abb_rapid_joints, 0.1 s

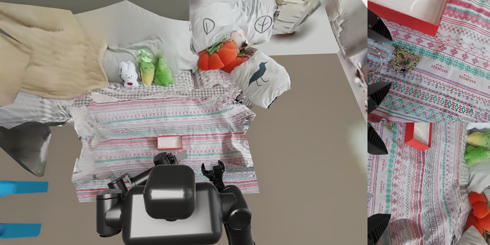R joints 47 -10 2 -117 -5 9 3, 277 -230 165, 83 12 -54, 14 -99 -1, 94. L joints -19 17 -66 -96 -14 74 -27, 309 16 58, 18 -14 -97, -94 -31 -13, 70. Camera 17 -37 1486, 38 -2 -92, -5 -100 0
T_ROB_R: MoveAbsJ [46.6,-10.4,1.8,-116.6,-5.2,8.6,2.7], vmax, fine, tool0;
T_ROB_R: g_MoveTo 94.4;
T_ROB_L: MoveAbsJ [-19.2,16.5,-66.0,-96.0,-14.4,73.8,-26.5], vmax, fine, tool0;
T_ROB_L: g_MoveTo 70.5;

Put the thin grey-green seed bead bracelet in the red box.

T_ROB_L: MoveAbsJ [-30.3,9.7,-77.5,-80.1,-13.7,69.9,-34.1], vmax, fine, tool0;
T_ROB_L: g_MoveTo 67.6;
